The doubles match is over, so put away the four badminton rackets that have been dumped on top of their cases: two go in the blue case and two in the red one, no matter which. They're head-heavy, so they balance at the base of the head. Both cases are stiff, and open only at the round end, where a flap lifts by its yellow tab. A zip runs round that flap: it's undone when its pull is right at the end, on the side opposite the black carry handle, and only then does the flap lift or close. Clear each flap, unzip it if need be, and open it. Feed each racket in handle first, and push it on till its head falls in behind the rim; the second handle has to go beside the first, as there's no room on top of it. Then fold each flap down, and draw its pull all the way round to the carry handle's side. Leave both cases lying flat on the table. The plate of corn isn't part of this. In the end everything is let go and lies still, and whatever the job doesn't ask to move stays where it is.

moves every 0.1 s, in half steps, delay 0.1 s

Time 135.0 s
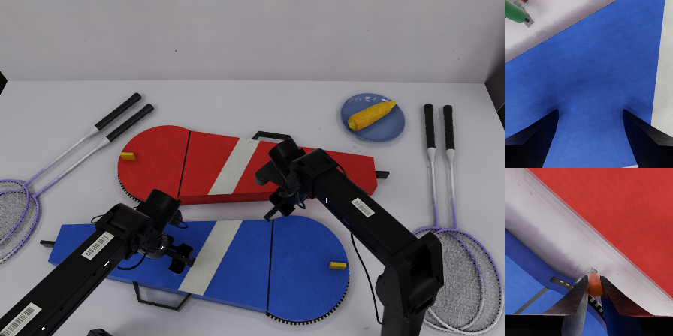C559 R518706347486597519571497570013 L450705314506599513591500459069

R472512478490496502490 L500522504
R474512477490494502490 L500522504
R474512477491494504490 L500522504
R474512477492492506490 L500522504
R474512477492492506490 L500522504
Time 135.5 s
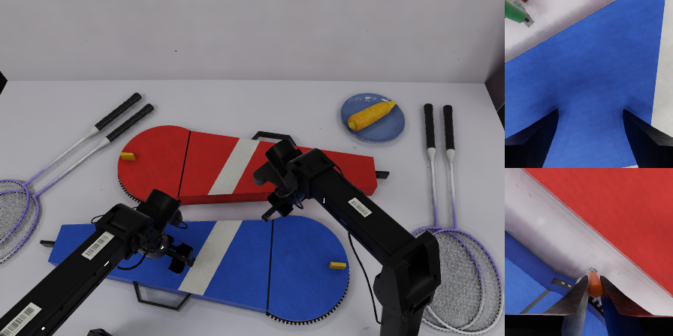C559 R518706347488597519572496569013 L450705314506599513591500459069

R474512477492492506490 L500522504
R474512477492492506490 L500522504
R474512477492492506490 L500522504
R474512477492492506490 L500522504
R474512477490492507490 L500522504
R482506484490492507490 L493494514504498500491
R490502492490492507490 L485466525508496498491
R492500493490492507490 L487464524509496500494
R491502491494494505523 L483456530511496499500
R494502492495496502524 L475458536511494499500
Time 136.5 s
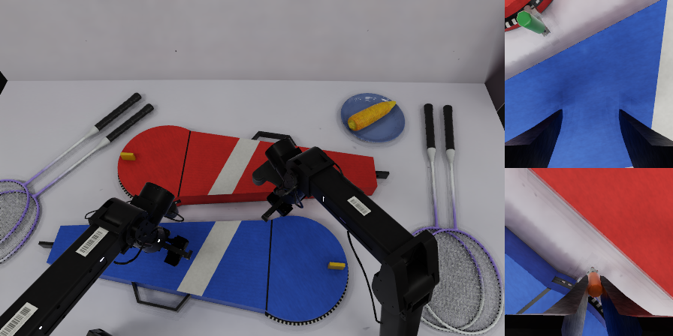C559 R517706347486598516570498571017 L449700317507599516592500461061

R495502494495498502518 L468462545513494499500
R498502495 L467470548513494499500
R498502495 L468478550514494498500
R498502496 L469482554519492498500
R502472495 L474488549518494496500
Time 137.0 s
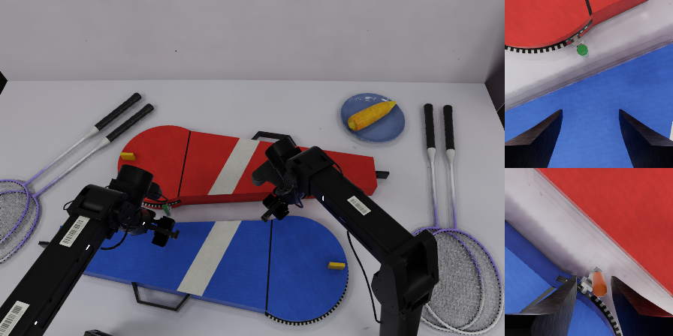C559 R516706346485598515569500572035 L440694327506596525595502469061

R504442494 L479490545516494497500
R506422493 L481492540516496497500
R507446492 L487492530513498499500
R527476472500490504495 L483494534513496499500
R545496455502480508495 L474494545514494498500
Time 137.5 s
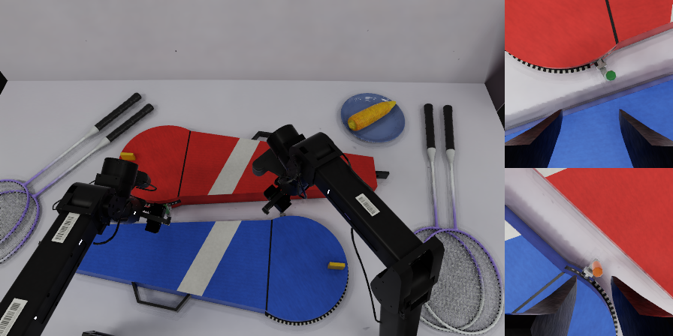C559 R517694345484598514569501573034 L436693334507594534596503473061

R553492452508474512500 L468494556518492496500
R545490455509472516500 L469492558520492495500
R545492453509472516500 L471492557520492495500
R546492452510472517500 L468492556519492498500
R546492451510470517500 L467492557519492498500
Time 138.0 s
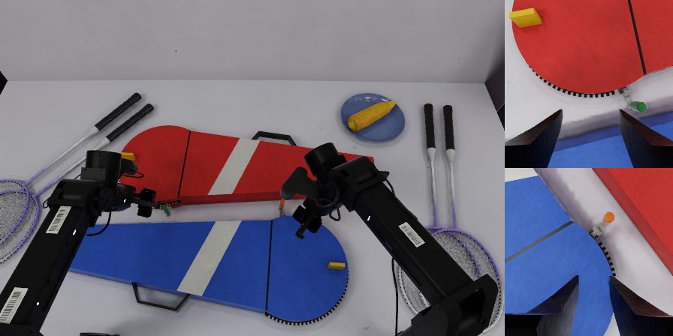C559 R529693333473595514555504584030 L429693345507589545598502480061

R544492451507470516500 L467492557519492498500
R545492449507470516500 L467490559521492497500
R547492448507470516500 L467488559521492497500
R547492443507470515500 L468486561521492497500
R545494444507468515500 L468486561521492497500
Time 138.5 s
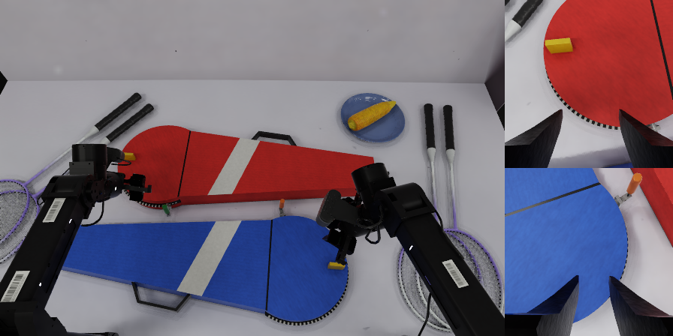C559 R542692320458590512534504594030 L421693357505583556599501489061

R541494446507470515500 L470486555521492497500
R535494451507474515500 L471486548518492496500
R526494460504478514500 L477486541514494498500
R512496473502486508500 L486488528511496499500
R509496476502488508500 L489490525511498499500
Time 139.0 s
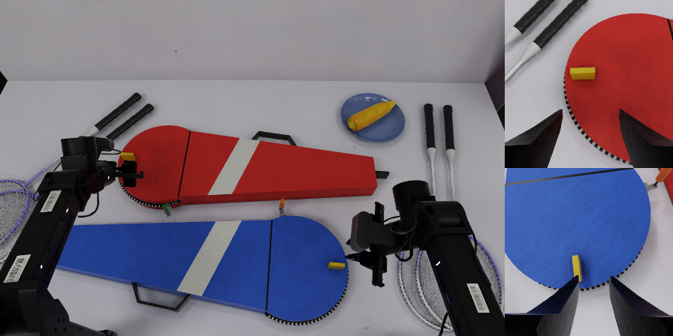C559 R550691312450586508519502598030 L416693365504577563600500493061

R510494478502490508500 L487490524508496498500
R511496475502490508500 L487492524508496498500
R508496479501490506500 L489492520508496498500
R506496480501492506500 L489490520509498500500
R505496482501492506500 L489492520507498501500
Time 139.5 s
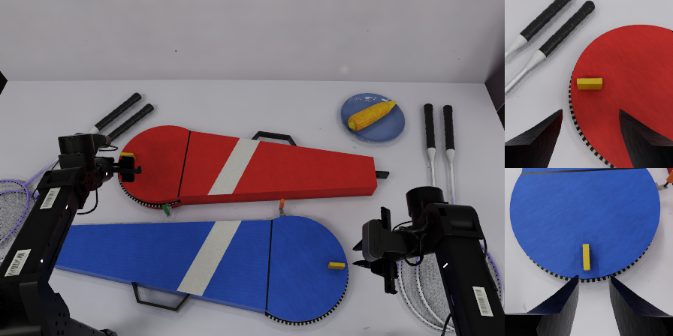C559 R554691308447584505511501599030 L414692369504575566600499496061

R505496482501494506500 L489492520507498501500
R504496480501494506500 L490490518509498500500
R500496485501496506500 L491490515506498499500
R495496489 L496492511
R495496494 L497494508
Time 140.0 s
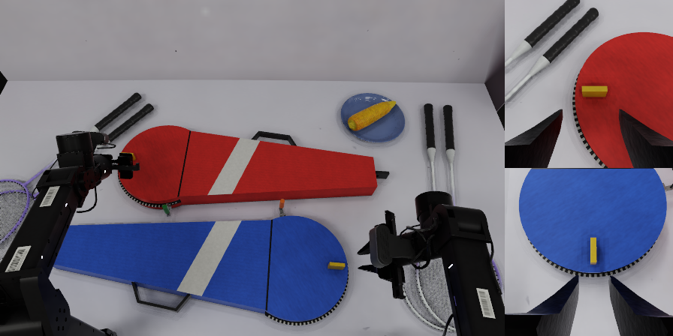C559 R556691306445583505508500600030 L413692370503573568600499496061

R495496494 L496494506
R495496494 L496494506
R495496494 L498496505
R498496495 L500496504
R498498496 L499498503
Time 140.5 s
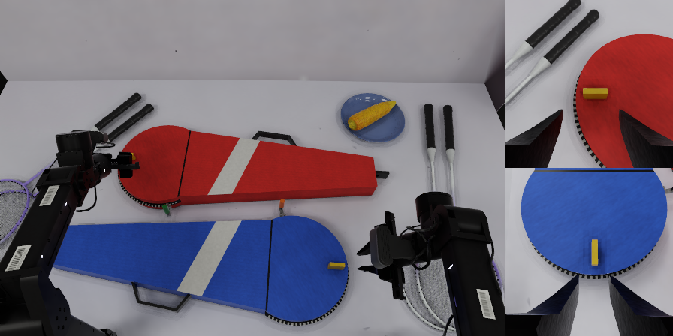C559 R555690306444583504508500600030 L412691371503573569600499497061

hold
hold
hold
R487522501 L503518516
R476544505 L503538531
R470552511 L506546537
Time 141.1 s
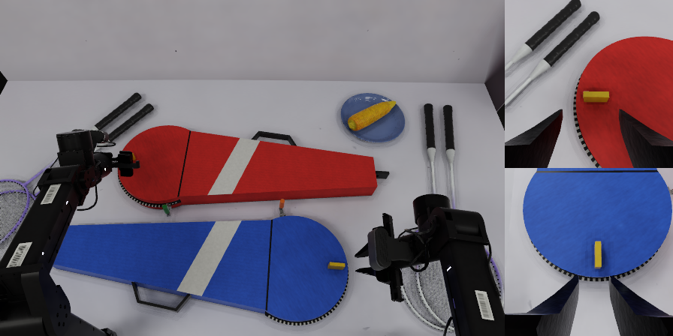C559 R553694305443582503507502600030 L413695374503573569600498497061

R472550515 L506542537
R475542513 L504534533
R476536511 L503528531
R484520509 L501514522
R493510510 L501506511
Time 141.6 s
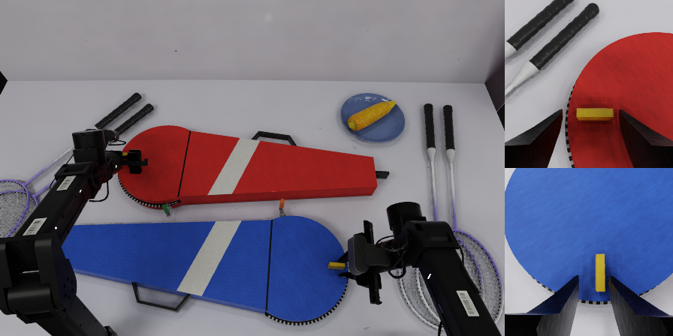C559 R547704306443582503507501600030 L414703381504573569600498496061

R499502507501500497476 L500502504501498502469
R500502504501500497476 L501502502501498502469
R502502504501500497487 L500502500501500502481
L495502498
R501490502499500494500 L496490500500498509500
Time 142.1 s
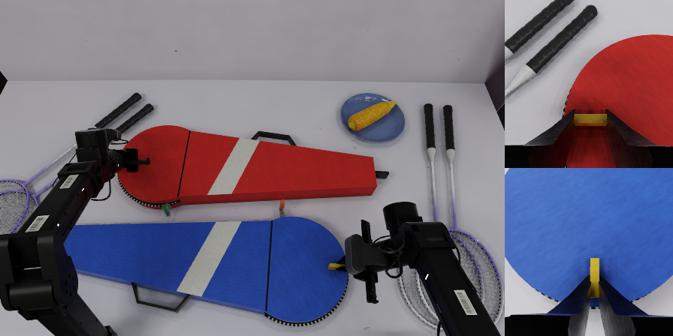C559 R547704306443582504507501600008 L414703382504572569600498496034

R501478502499500487500 L497480499501498517500
R495460502499502478500 L501458497502498532506
R489446501496502473500 L505442498502498543500
R483440501496502471500 L512436497503500549500
R478440501496502471500 L514436498503500549500
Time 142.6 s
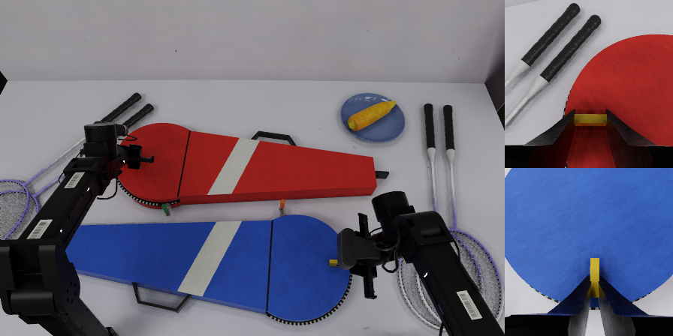C559 R546696307457590503507500600008 L415696382490571570598518496034

R476446500496502473500 L519440498501500546500
R473450499496502477500 L521446497502500543500
R477462497496502482500 L518456496501500535500
R479470498498502486500 L514464496500500529500
R487482500497502493512 L507478497499500518516
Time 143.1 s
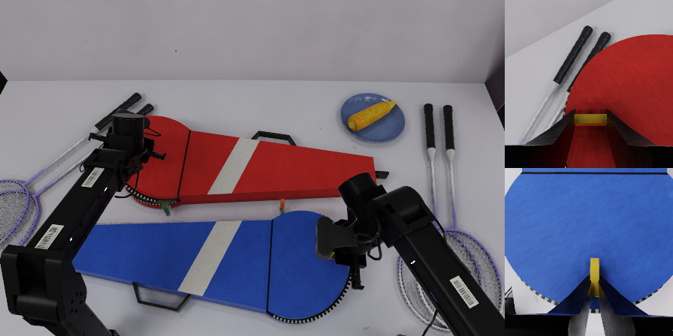C559 R541686308478598501507500600008 L420685382469563571588548496034

R493490499498502501512 L501488497500500509516
R497498499499500503509 L497494499501500502511
hold
R505486496504504509500 L507482477500512491500
R509472491507510516500 L514466454500522485500
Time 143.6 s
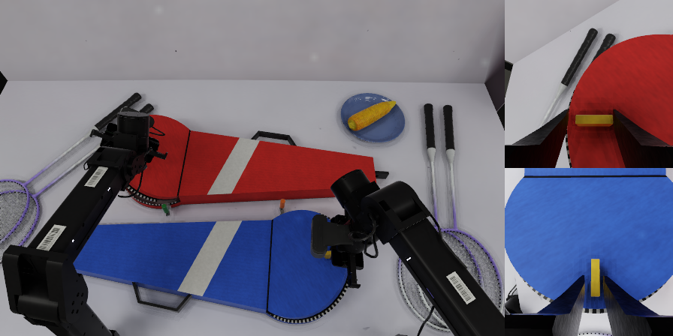C559 R540684307479598501508501600019 L421682381466561571585552496049

R512462488511512519500 L503468448500532476500
R514464487509512520500 L488488455497536475500
R524484471505516526500 L476504458496540473460
R533502456503520530500 L475502459496542473460
R537520461507522534480 L479506463498542472464
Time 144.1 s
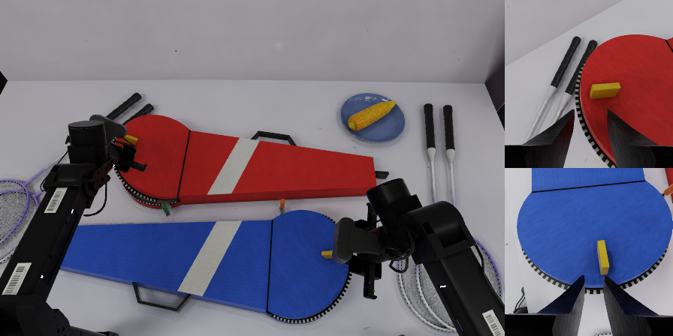C559 R546678301463592511523498597019 L415676371498564577591533475017

R537532474510522537480 L481516467498542472483
R537544490515520537491 L483532477497544470500
R537548499517518536500 L483540486499544470500
R528548505518518536500 L484548490499544470500
R520544506518516536500 L485542491502542471500
